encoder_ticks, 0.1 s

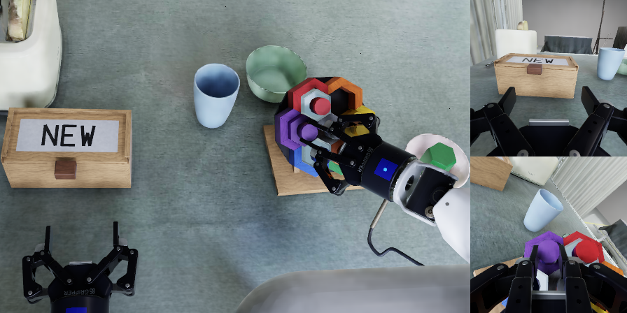R joints -20 -22 37 -79 100 -16 -1, 477 -98 113, 72 61 -33, 66 -46 59, 27. L joints 18 3 -4 -82 -80 2 28, 351 255 80, 100 -1 -1, -1 -100 5, 88. Camera -24 178 845, 53 -17 -83, -11 -99 13
1819,1797,2472,1145,3188,1871,2041,27,2258,2084,1999,1111,1139,2067,2362,88

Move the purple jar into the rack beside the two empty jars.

1819,1797,2472,1145,3188,1871,2041,40,2258,2084,1999,1111,1139,2067,2362,88
